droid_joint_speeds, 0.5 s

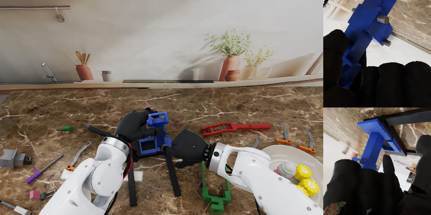R joints -73 -62 54 -79 -92 -30 -21, 469 -51 72, -3 50 -86, -72 -61 -33, 46, tips -8 -118 205, 7 -175 197, -25 -133 94, -8 -135 88, 8 -125 80. L joints 81 -82 -67 -79 47 -2 8, 534 -2 147, 21 -95 -20, 98 22 1, 19, tips -4 134 198, 4 158 188, -23 131 94, -13 128 84, 4 124 76. Camera 160 -10 625, 69 0 -73, 0 -100 0

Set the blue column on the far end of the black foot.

[0.00, 0.00, 0.00, 0.00, 0.00, 0.00, 0.00, 0.53, 0.000, 0.000, 0.000, 0.000, 0.000, 0.000, 0.000, 0.000, 0.000, 0.000, 0.000, 0.000, 0.000, 0.000, 0.000, 0.01, -0.09, 0.03, -0.04, 0.09, 0.24, 0.03, 1.00, 0.000, 0.000, 0.000, 0.000, 0.000, 0.000, 0.000, 0.000, 0.000, 0.000, 0.000, 0.000, 0.000, 0.000, 0.000]
